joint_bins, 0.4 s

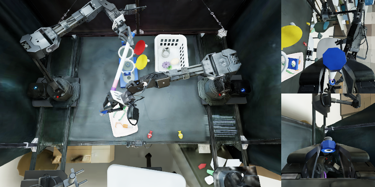R joints 9 18 -11 45 25 -127, -175 147 292, -45 78 -42, 0 47 88, 33. L joints 41 12 -12 -70 89 6, 116 29 360, -71 -62 -34, -33 -14 93, 14. Camera -320 -10 1021, 29 0 -96, -1 -100 0

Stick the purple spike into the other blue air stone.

128 129 128 128 128 127 0 126 123 138 127 124 131 0
